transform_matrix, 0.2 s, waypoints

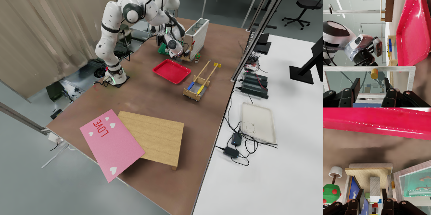R 438 16 109, 3 76 -65, -100 4 0, 34. L 267 42 152, 77 -64 1, 0 0 -100, 45. Camera 846 -1158 864, -30 51 -81, 87 48 -2
right matrix: -0.021 -0.999 0.031 0.438 -0.649 0.037 0.760 0.016 -0.761 -0.005 -0.649 0.109; gripper: 0.034
left matrix: -0.636 0.004 0.772 0.267 -0.772 -0.005 -0.636 0.042 0.001 -1.000 0.006 0.152; gripper: 0.045

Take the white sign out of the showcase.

right matrix: -0.024 -0.999 0.032 0.438 -0.644 0.040 0.764 0.027 -0.765 -0.002 -0.644 0.104
left matrix: -0.522 -0.085 0.848 0.276 -0.850 -0.032 -0.526 0.047 0.072 -0.996 -0.055 0.172
